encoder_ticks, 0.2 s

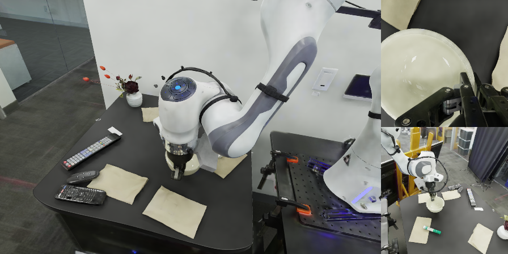R joints 15 27 -3 -126 -22 148 29, 528 89 70, -1 -21 -98, -1 98 -21, 8. Camera 450 513 608, 11 -77 -63, -98 -20 7
2214,2358,2016,616,1803,3733,2384,8

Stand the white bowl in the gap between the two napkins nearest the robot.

2215,2353,2016,611,1807,3733,2381,0
